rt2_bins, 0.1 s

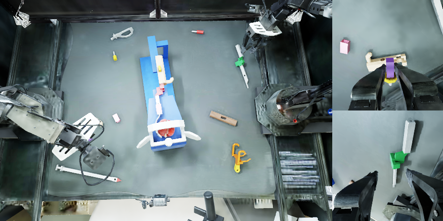R 226 -346 72, -26 36 -89, 26 -86 -43, 43. L -104 238 105, 4 0 -100, -73 68 -3, 11. Camera -198 -18 812, 25 -1 -97, -2 -100 1

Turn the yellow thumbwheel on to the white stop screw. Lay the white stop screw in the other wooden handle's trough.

0 128 129 128 128 128 128 67 127 133 118 130 128 138 255
